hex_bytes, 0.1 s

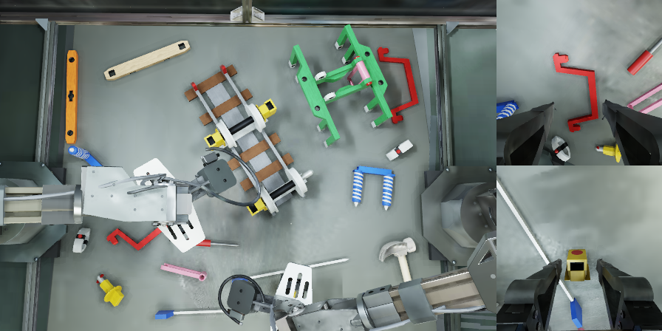R 87 811 -162, -2 100 0, -24 -1 -97, 44. L -141 722 11, -15 99 0, 53 8 -85, 43. Camera 845, 1 99 13, 100 -1 0

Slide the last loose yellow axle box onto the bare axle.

80280180E80080080059780080080080080080057F
